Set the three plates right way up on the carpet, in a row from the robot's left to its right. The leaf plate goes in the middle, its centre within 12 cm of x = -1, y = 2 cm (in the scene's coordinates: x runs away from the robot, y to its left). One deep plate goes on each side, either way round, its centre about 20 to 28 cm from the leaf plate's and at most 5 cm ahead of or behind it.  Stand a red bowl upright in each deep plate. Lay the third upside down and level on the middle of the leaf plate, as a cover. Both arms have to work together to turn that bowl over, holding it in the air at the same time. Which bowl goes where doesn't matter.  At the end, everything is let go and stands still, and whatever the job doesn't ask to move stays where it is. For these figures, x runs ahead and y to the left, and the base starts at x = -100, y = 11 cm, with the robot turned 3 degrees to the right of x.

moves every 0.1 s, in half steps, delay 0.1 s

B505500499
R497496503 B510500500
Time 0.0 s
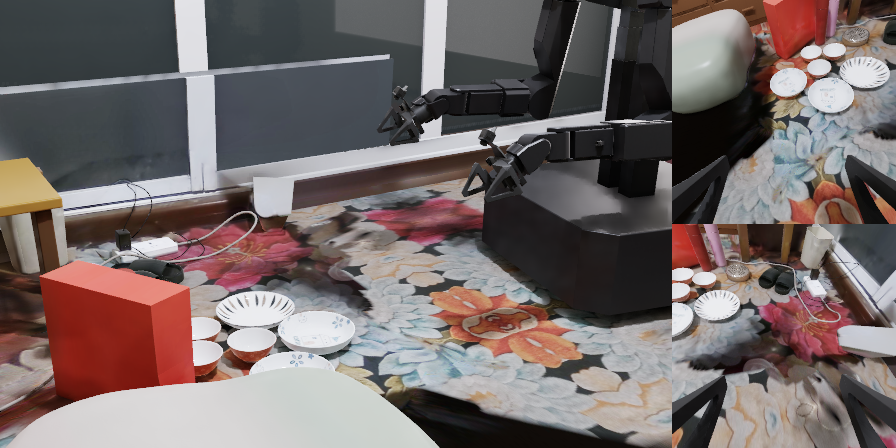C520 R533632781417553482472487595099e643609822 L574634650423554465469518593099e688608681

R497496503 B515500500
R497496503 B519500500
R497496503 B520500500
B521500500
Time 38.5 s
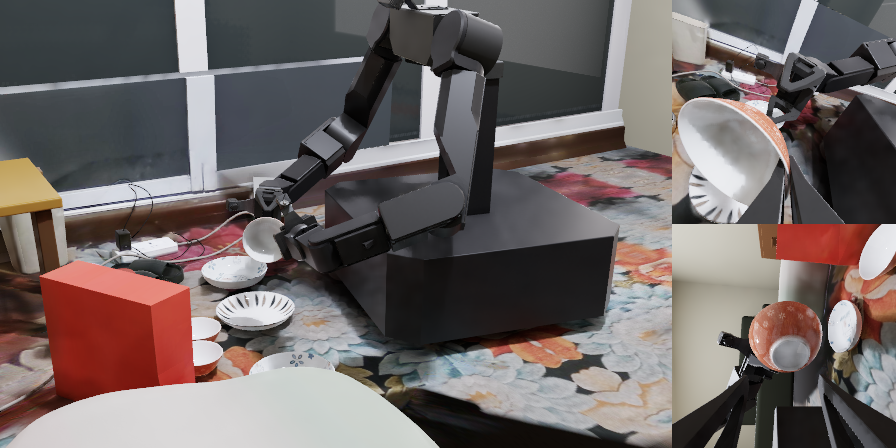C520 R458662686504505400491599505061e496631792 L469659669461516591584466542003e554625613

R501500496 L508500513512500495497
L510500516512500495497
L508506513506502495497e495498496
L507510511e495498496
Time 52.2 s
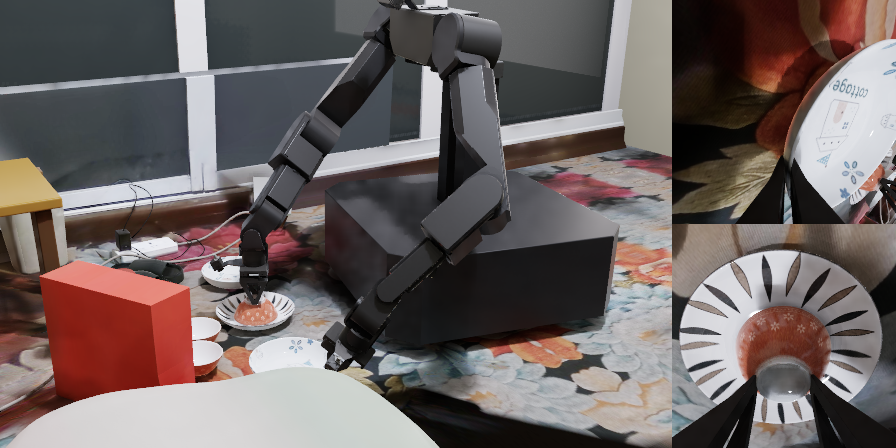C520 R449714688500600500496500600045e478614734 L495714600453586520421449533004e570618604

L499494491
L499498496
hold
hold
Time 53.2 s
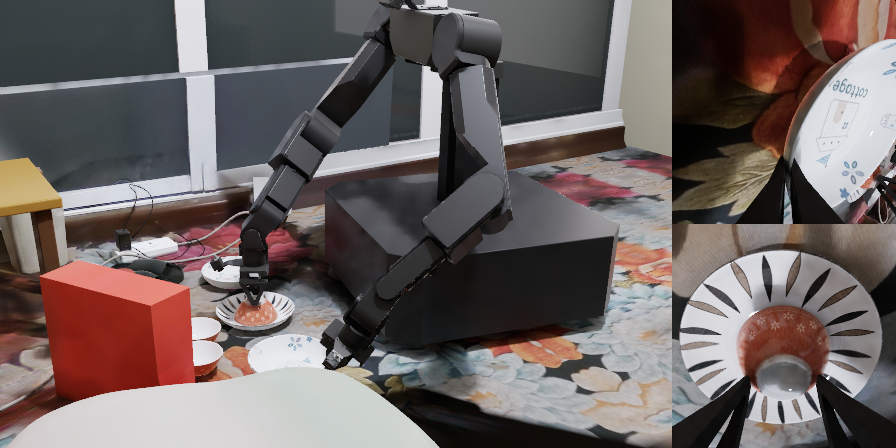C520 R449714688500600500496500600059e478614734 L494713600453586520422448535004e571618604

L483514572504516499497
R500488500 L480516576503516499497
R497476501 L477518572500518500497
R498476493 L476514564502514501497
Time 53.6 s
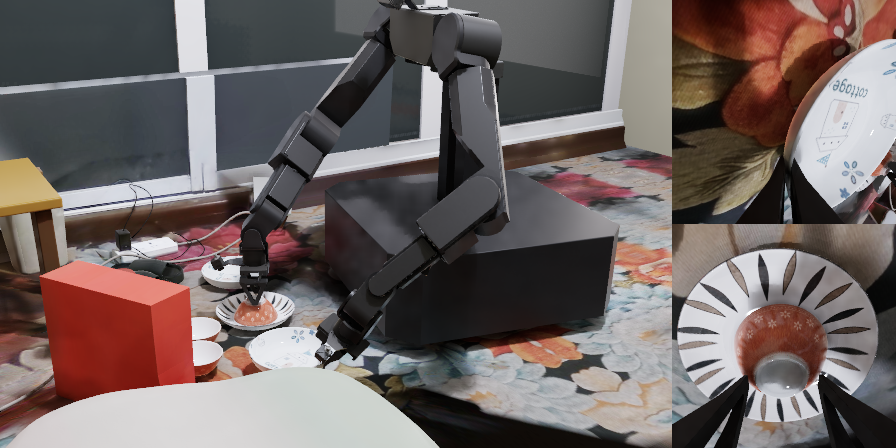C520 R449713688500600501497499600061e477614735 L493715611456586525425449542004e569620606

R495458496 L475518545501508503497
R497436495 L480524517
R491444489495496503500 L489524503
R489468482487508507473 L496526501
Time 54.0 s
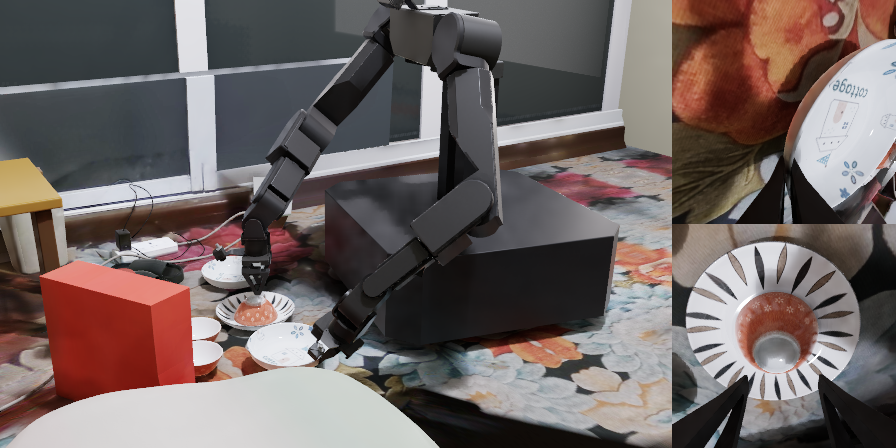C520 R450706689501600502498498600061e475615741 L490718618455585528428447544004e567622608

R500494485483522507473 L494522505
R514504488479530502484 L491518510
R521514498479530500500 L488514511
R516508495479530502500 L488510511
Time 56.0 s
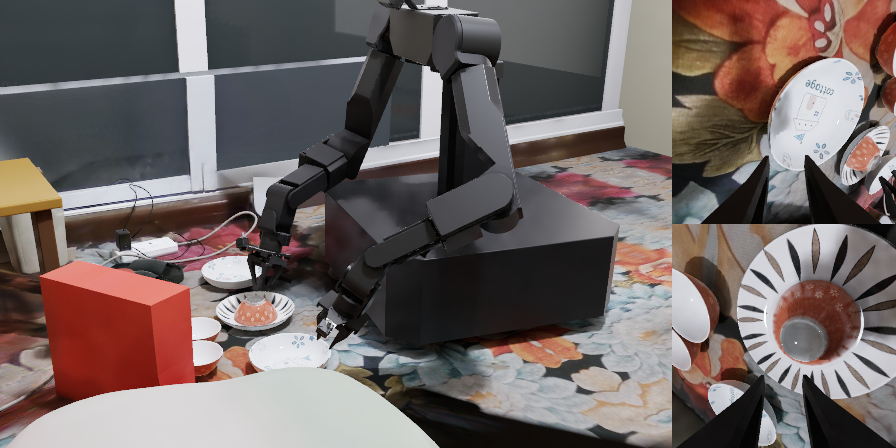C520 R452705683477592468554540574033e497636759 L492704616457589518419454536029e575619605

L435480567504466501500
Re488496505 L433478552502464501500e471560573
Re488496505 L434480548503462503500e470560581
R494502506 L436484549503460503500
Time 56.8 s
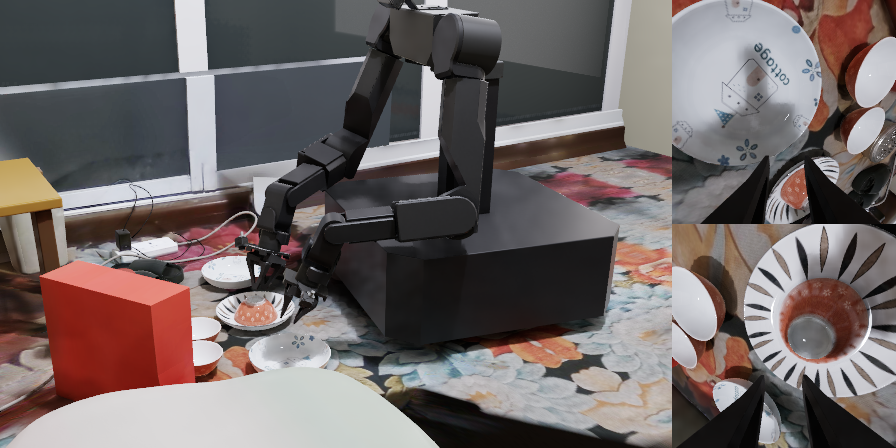C520 R452704682476591467554541574033e496635759 L471701637456590498410456495029e562638632

R504504501 L486510512501484496500
R502504501 L486510506501486496500
L481508513503486499500
L485506508503488499500
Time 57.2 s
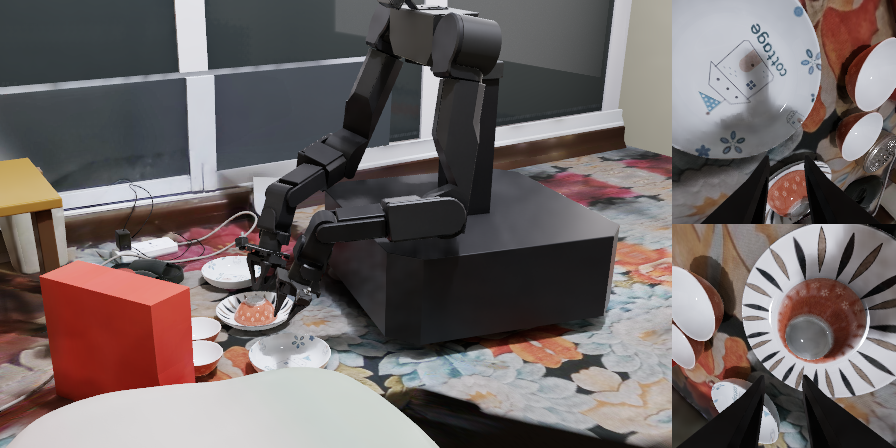C520 R452704682476591467554541574033e496635759 L468703641458591494410458486029e558640640

L489508507503490499500
L489508501501490498500
L489506503501488498500
L488506505501490498500
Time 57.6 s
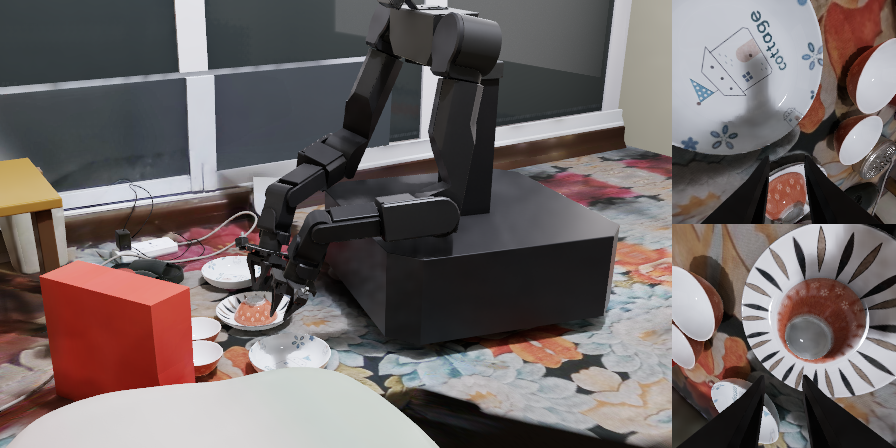C520 R452704682477591467554541574033e496635759 L466704643460591492411459480029e555641644

L492504504500494500500
Re491498503 L499504496
Re491498503 L501502490
R493500502 L502504492
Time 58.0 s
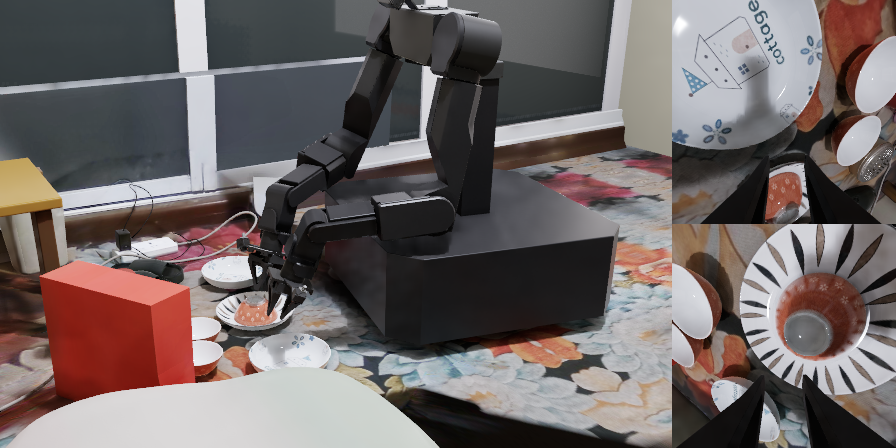C520 R453705682478591466554540574033e495635759 L464704644460591491411459478029e554642647

R492496499 L502504492
R497498497 L502504492
L504504495
L501504496
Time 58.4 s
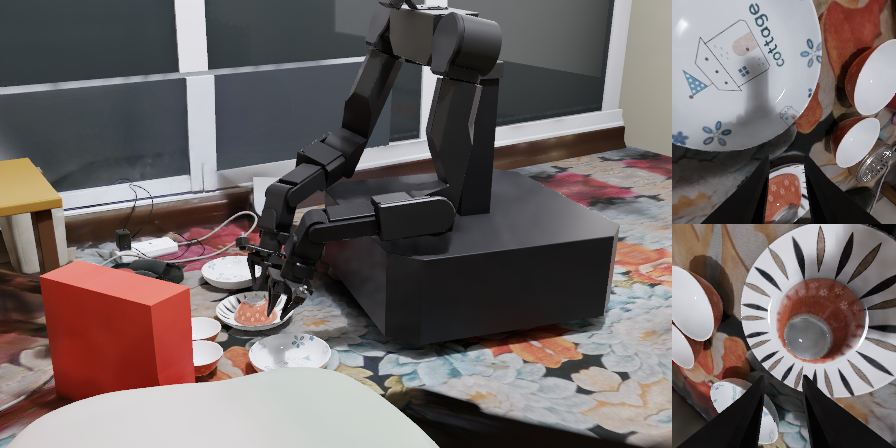C520 R452704682476591467553541574033e495634760 L464704644460591490412459477029e554642647

hold
L503502499
hold
hold
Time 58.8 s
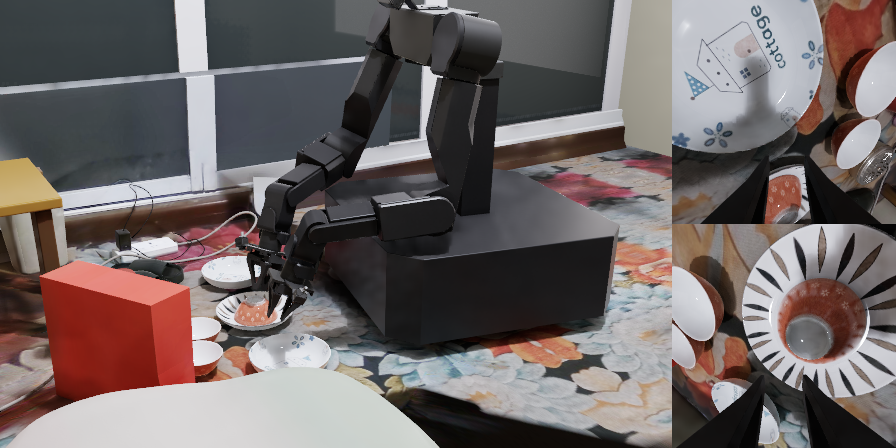C520 R452704682476591467554541574033e494634759 L464704643461591490412459477029e554642647

hold
B505500500
B510501500
B514503500
B518504500
B519505500
B519506500
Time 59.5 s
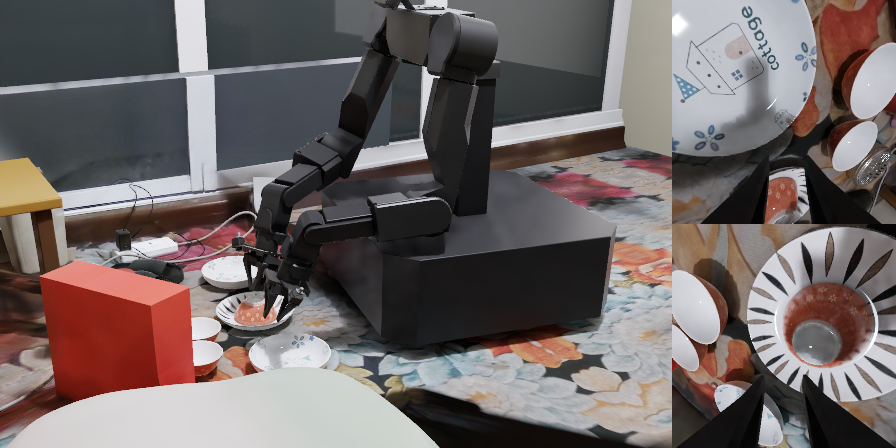C520 R450704681476591467554541574033e492634758 L462704642461591490412459477029e551642646

B519506500
B519506500
B519506500
B519506500
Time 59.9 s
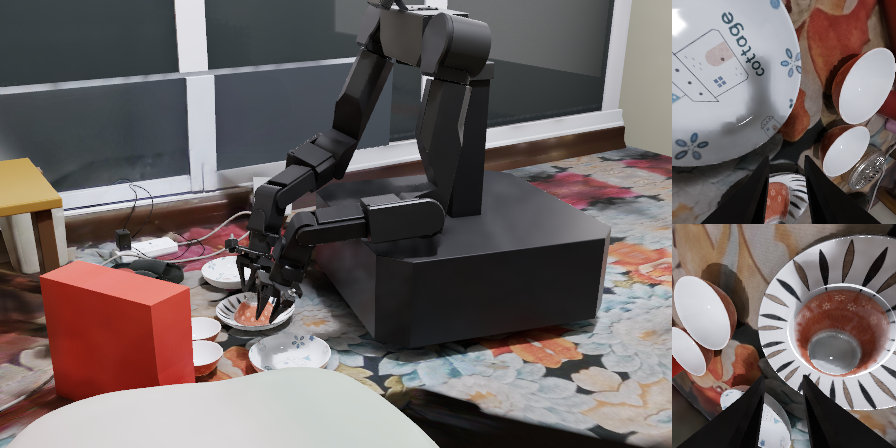C520 R446704678477591467554541574033e488634756 L458704640460591490412459477029e547642643

B519506500
B519506500
B519506500
B519506500
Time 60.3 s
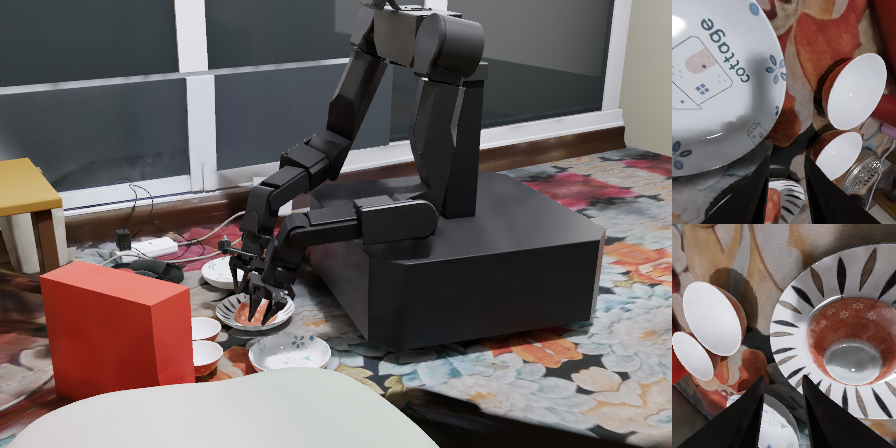C520 R442704676477591467554541574033e484634753 L454704637460591490412459477029e543642640

B519506500
B519506500
B519506500
B519506500
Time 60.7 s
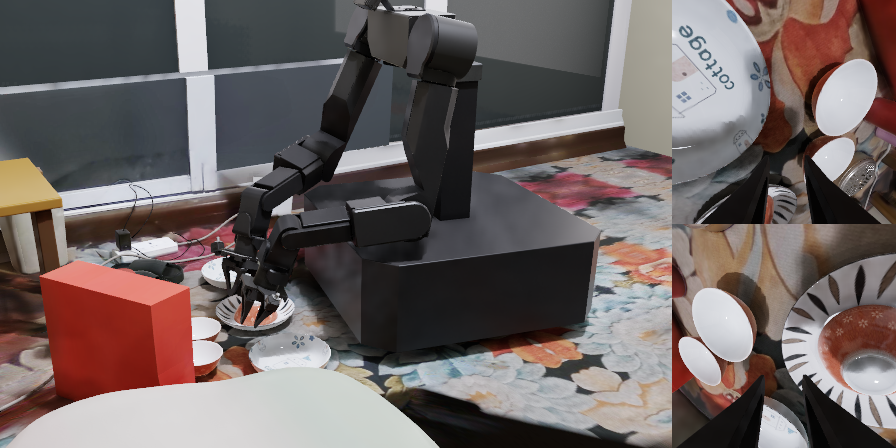C520 R438704673477591467554541574033e480634751 L450704634460591490412459477029e539642638

B519507500
B519507500
B519507500
B519506500
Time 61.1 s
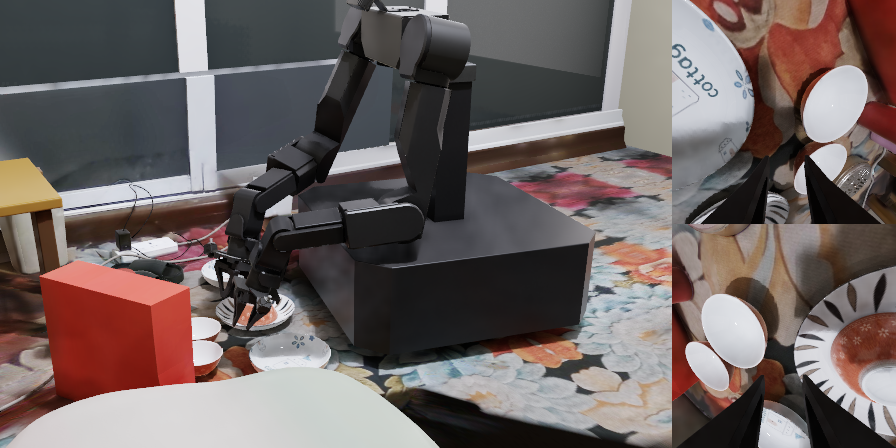C520 R434704670477591467554541574033e476634748 L446704632460591490412459477029e535642635

B519506500
B515505500
B510503500
B505502500
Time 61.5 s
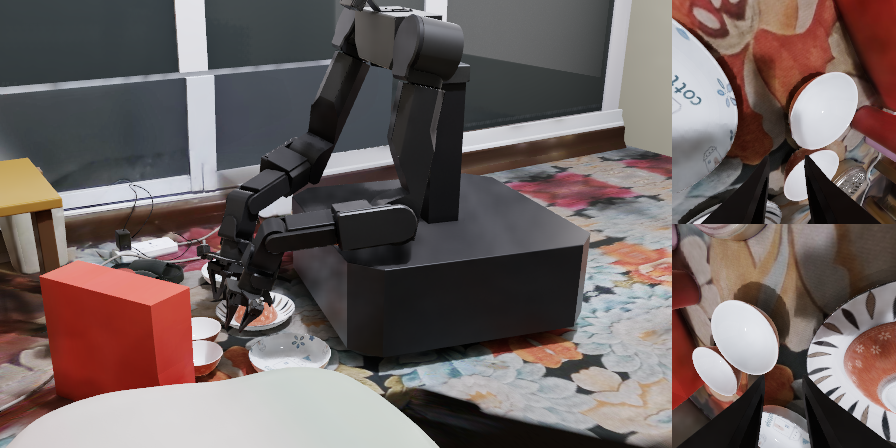C520 R430704668476591467554541574033e472634746 L442704629460591490412459477029e532642633

hold
hold
hold
R495530490 L487530494
R486556479 L477556486
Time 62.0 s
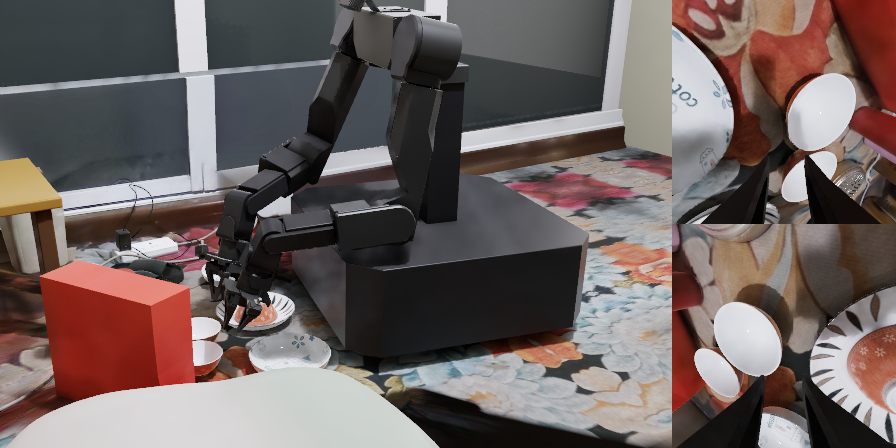C520 R429705667476591466553542574033e471634744 L441704629459591490412458477029e530642632

R488572479506500495500 L483578486502500494500
R493566475507500498500 L485578493501500492500
R495554484507500498500 L492564498501502492500
R499548496506500495500 L493550508502502492500
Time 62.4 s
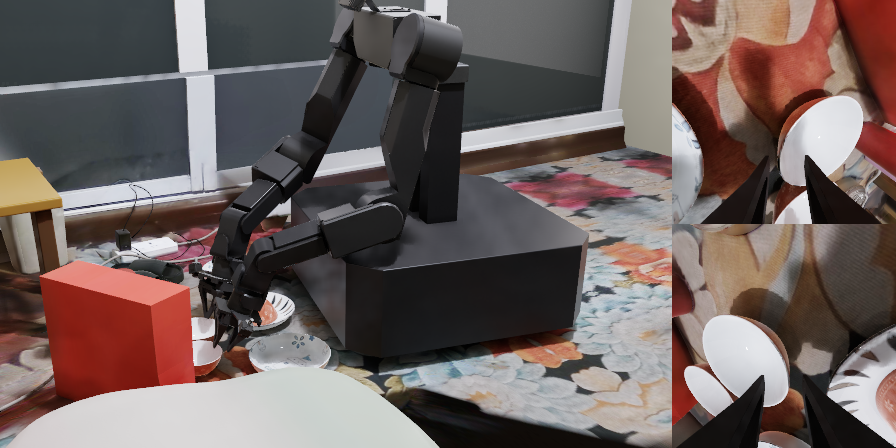C520 R425715662475591465554542573033e468630735 L436715624458590489413457475029e524640630

R499532504 L496534511
R501520504 L498524514
R503508497502498501467 L498512514501504498470
R505502491502496501467 L496506511501504498470
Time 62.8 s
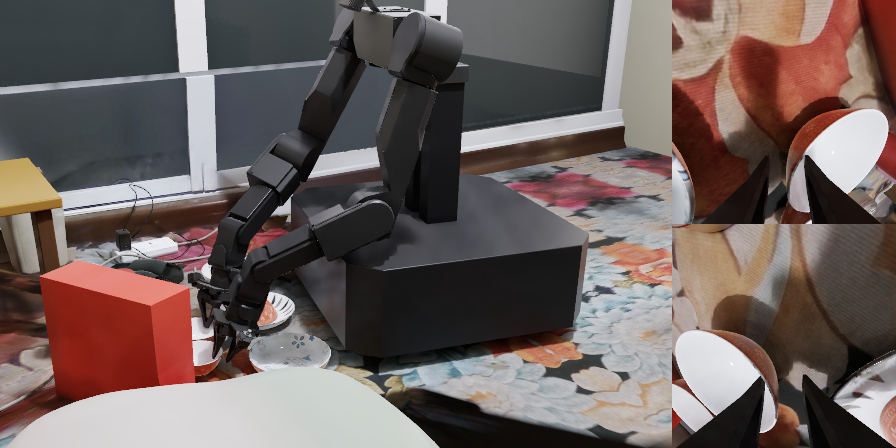C520 R424721663477592468555540573026e466628729 L435720624460591490412459475023e519638630

R504498489499496502481 L494504511500502500484
R506496495e495498494 L497504510
R508500496 L496504511
Re499500496 L497504510
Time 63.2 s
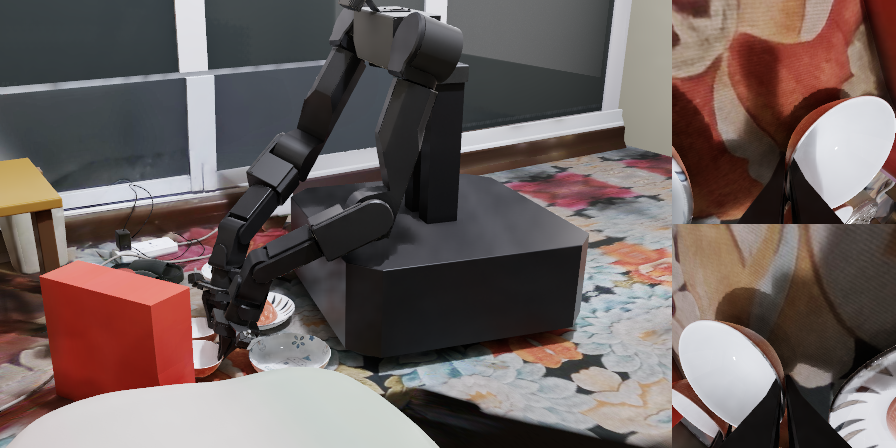C520 R425720661477592467555540574004e465627728 L435720624460591490412459475003e519638630

R499488502 L498492508
R499478502 L498482506
R494454494 L499460502
R502440488 L494438500
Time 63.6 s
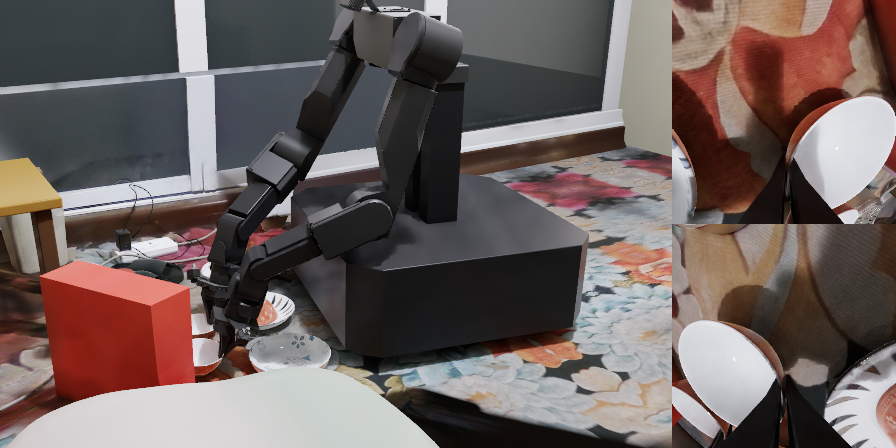C520 R424717664477593470554538575004e465627731 L435718626463592490411461476003e519638630

R503426478491500501496 L495428496500500506497
R499418477491500503496 L493424489500498506497
R496442478491500503496 L493448481498496508497e517508505
R497470482491500501496 L496476478498496508497e513506504
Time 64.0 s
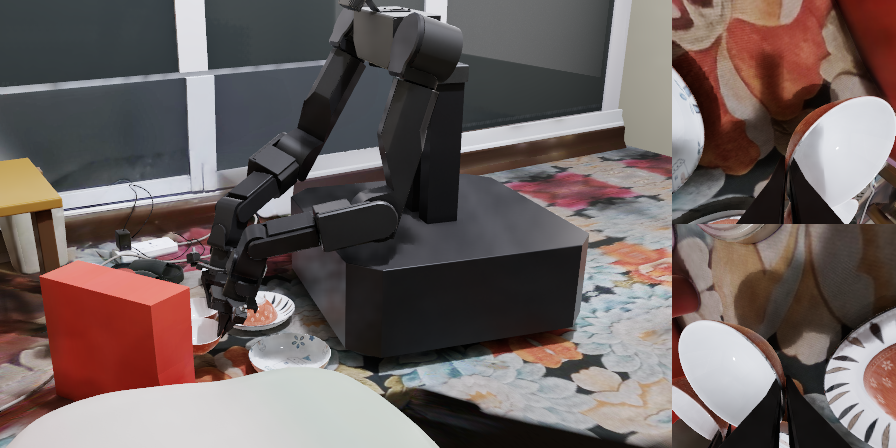C520 R425706663477593470553538576004e465629737 L434706628462592491411461478003e522639631

R502494494 L509500486
R501498496 L511506499
R501498496 L508502496
L506500495
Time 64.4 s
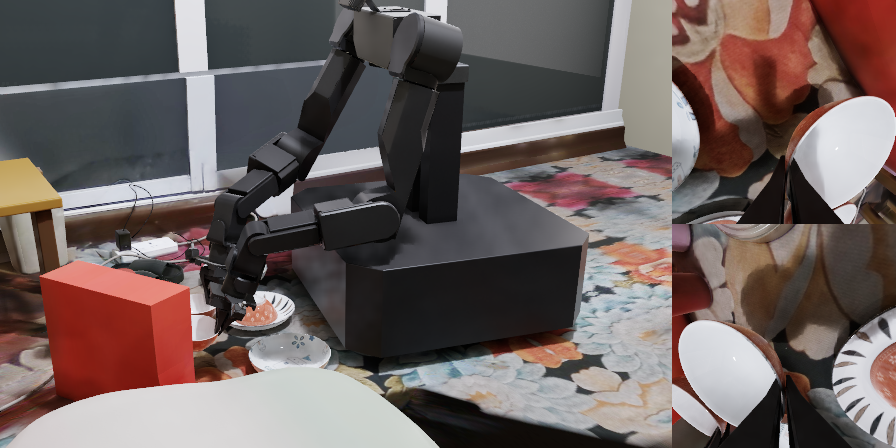C520 R424704662476592469553539575004e465629738 L434705626461591489411460478003e523640631

R503498497 L505502497
R503498497 L503502497
hold
L499500496
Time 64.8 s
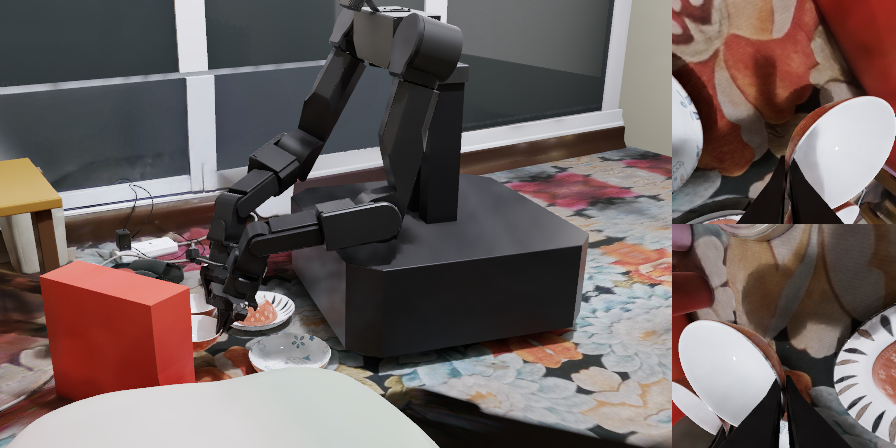C520 R425704661476592468554540574004e465630739 L435705626461591490412459477003e524640631

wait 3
R500502527500494500496 L513500498500510500497
R501502555499488502496 L527500496498520499497
R497506581503486505496 L540502485494526498497
R503508585505484504496 L543504482492528498497
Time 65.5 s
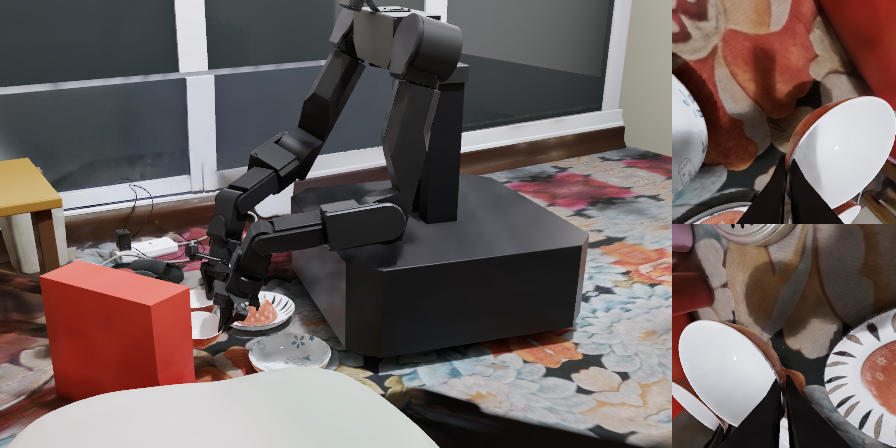C520 R424703668478591465551541576004e465630745 L437704626459591495411459483003e526640628

R507502571503482503496 L540500485492528498497
R505496564501480504496 L537498491492530498497
R502498568501480504496 L537500489492530499497
R504502575503482505496 L540500487492528499497
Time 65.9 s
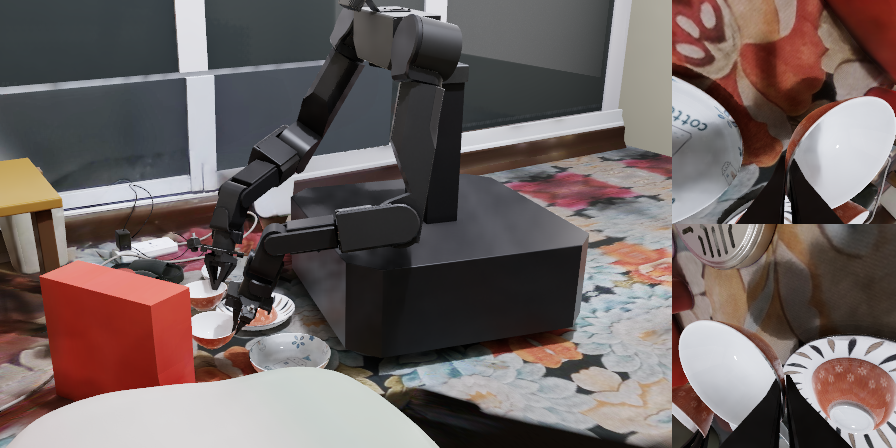C520 R425704683482591464543541581004e464628761 L444704625459591501409459500003e533637619

R505504577503482505496 L544502487492528498497
R508504574503482503496 L542502488492530498497
R506504575503482503496 L540502487492530498497
R504504573503482503496 L540502487494528498497
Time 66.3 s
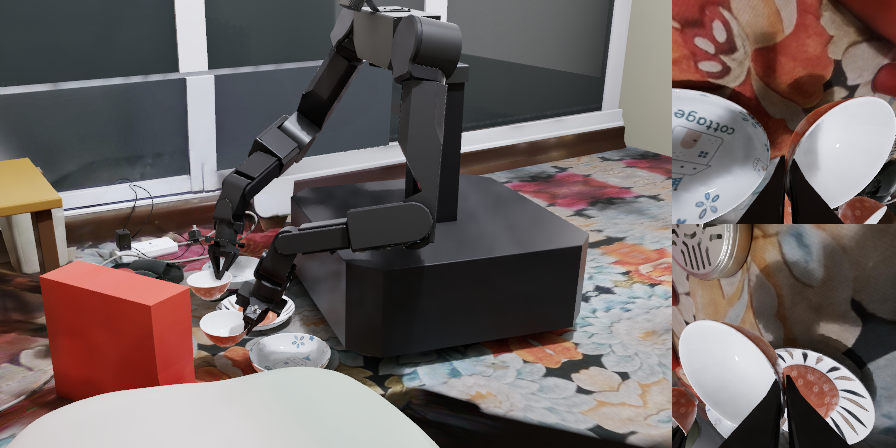C520 R425704698485591462533541585004e463624775 L451703624460591507411459518003e538633610

R505506577503482503496 L540504487494528498497
R507506578503482503496 L542506488492530498497
R508508580506482502496 L539506489492530498497
R508508580506482502496 L539508489492528498497e517482472
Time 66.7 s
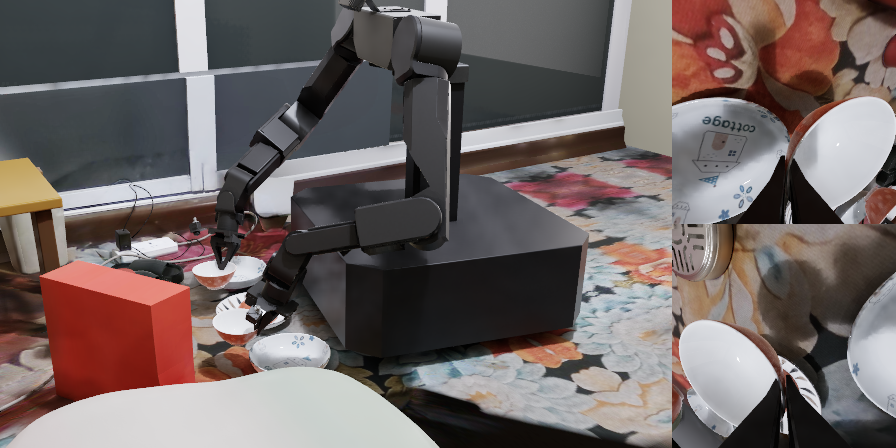C520 R425703713488591460523541588004e462619787 L457703623461591513416459536003e542629602

R507508578503482503496 L538508491492528498497e517482474
R506508580504482501496 L546510494497528497497
R509512585506482500496 L552512489495530496497
R506512580506484502496 L552512481493526496497
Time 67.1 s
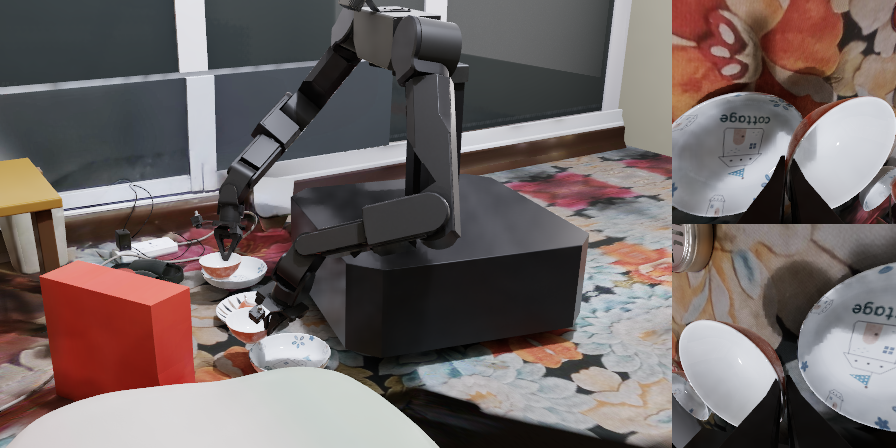C520 R426703727492591459512542590004e463612797 L463703622464591519425459552003e545624596

R505516583506486502496 L551516485493526496497
R508522588506484500496 L549518490494528498497
R505526596508486501496 L549520490495528496497
R503532597508488501496 L551522485494528494497
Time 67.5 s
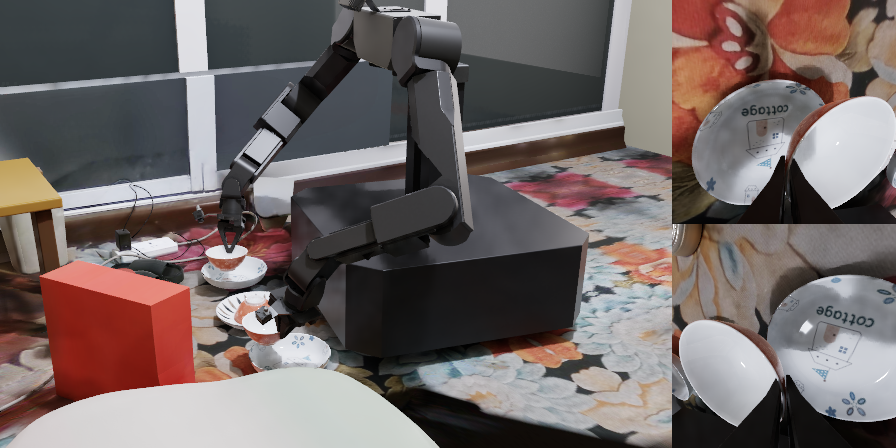C520 R426703739495590457501543590004e464607804 L471704621467592524436460566003e548620591

R503538595508488501496 L548522482493526496497
R504542594508488501496e496488507 L545524478493524496497
R504534573509492499496e495492503 L536522478494516494497
R501544549511498497496 L525540481494506494497
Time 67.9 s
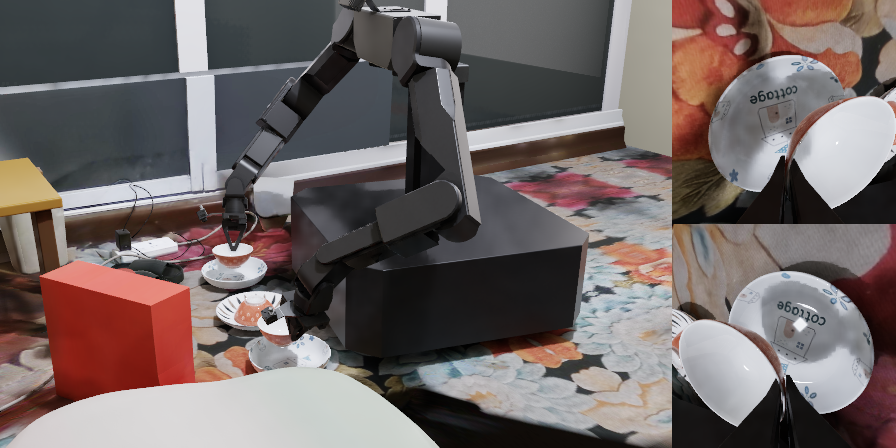C520 R428708753499591458492542590004e464605807 L477706621472592528449461576003e549616588

R487546515 L511552485494502498497
R492552506 L511558487495498496497
R496546499 L509552499e490528524
R499532504 L506536502
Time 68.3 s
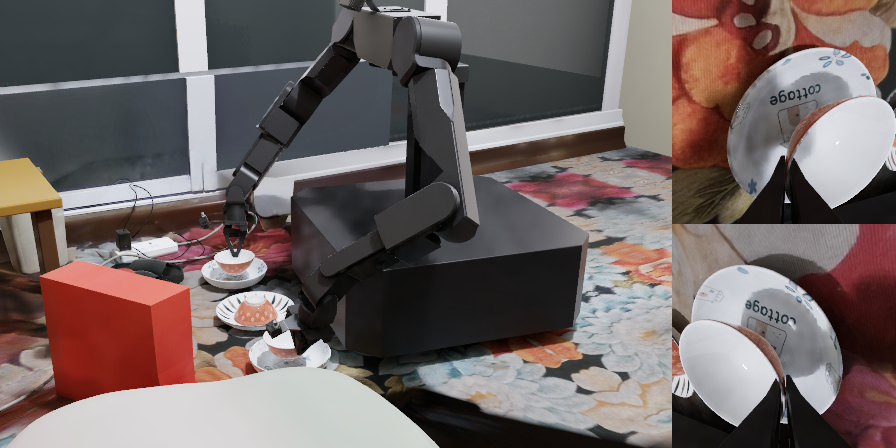C520 R427714757499591459492541591004e464607804 L479713619473593526450463578003e548618589

R500526513 L504524499
R499518508 L506516494
R501514503 L505512491
R503510499 L504510495
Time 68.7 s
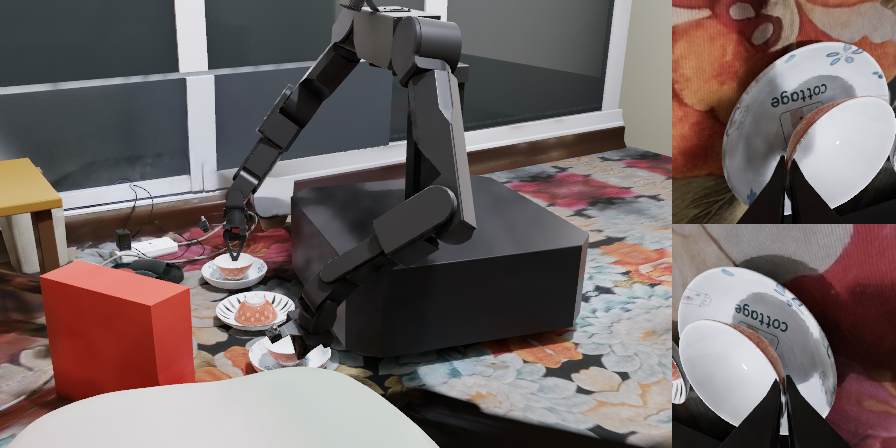C520 R427717758499592460493540591004e464609802 L479716619473593526449463578003e547620591

R503510499 L503510497
R503510499502498501522 L503510497499500497523
R503510499502498501522 L503510497499500497523
R503508499502498501518 L501508496498500499518
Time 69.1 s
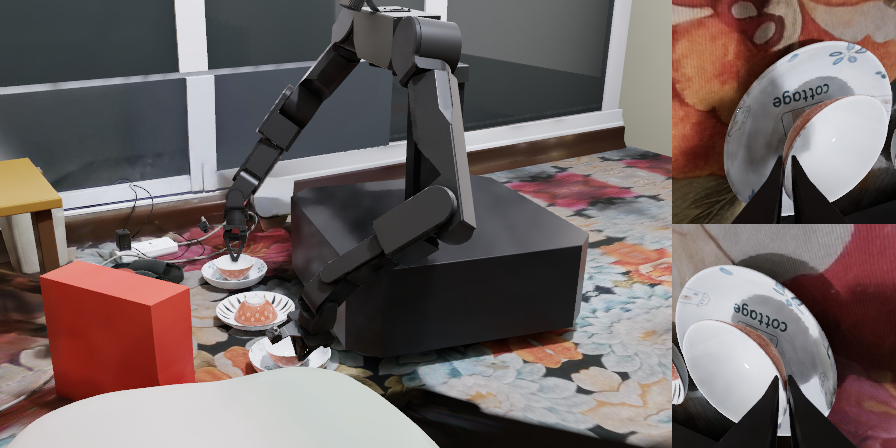C520 R427717758499592460493540592015e464609802 L480716619474593526449464578015e547620591

R502506501 L499504497
hold
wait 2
R498486506 L504488495
R498472512 L507472492
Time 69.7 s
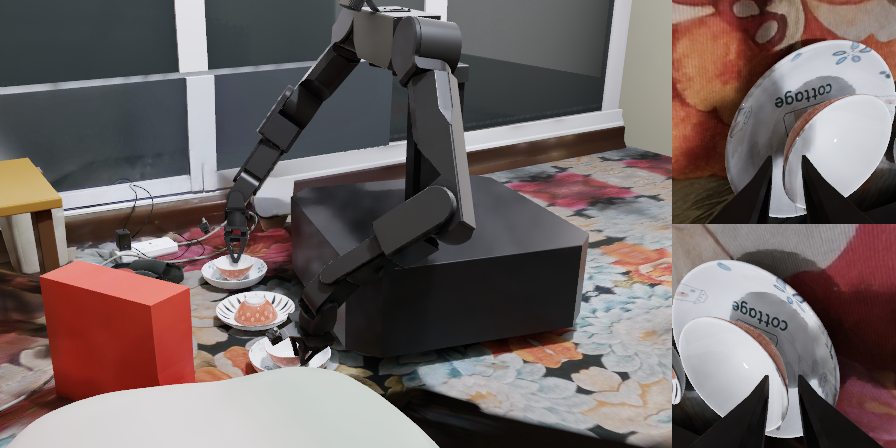C520 R428718758499592461492539592025e464609802 L480717619474593526449464578024e548619591

R500448515 L510448488
R496432526 L519434481
R496412520496500501535 L519414481500502500535
R496398507496500501535 L513402492502502501535
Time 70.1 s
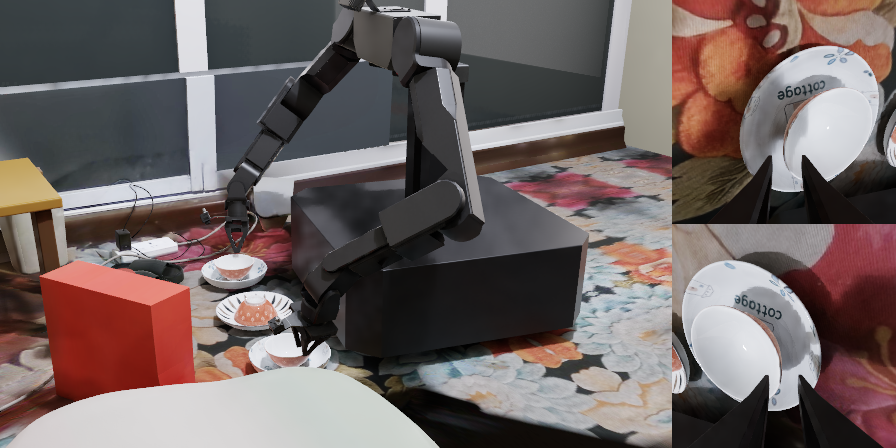C520 R428710762500593463492537593031e465603808 L482708616475594524448466578031e551615587

R493380496493500502540 L504384499503502505540e541450465
R492372491492498504535 L506380500503504505535e540448466
R495414490494498505524 L505422506503504505524
R498460487493498502509 L501466504501504503509
